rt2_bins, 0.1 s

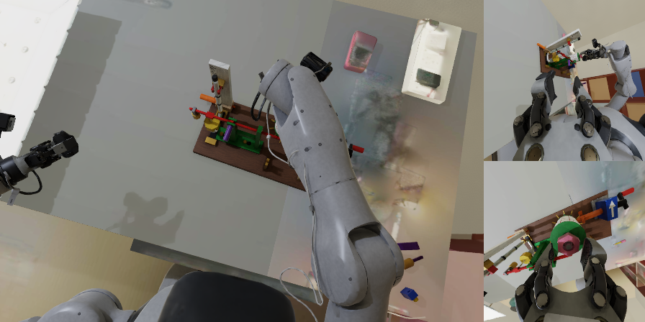R 568 -46 239, 25 -12 -96, -42 -91 0, 52. L 335 439 304, 74 -63 -24, -14 -49 86, 32. Camera 242 4 1031, 21 6 -98, 26 -97 0

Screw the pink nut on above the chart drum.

0 128 128 129 129 128 128 135 128 128 128 128 128 128 187
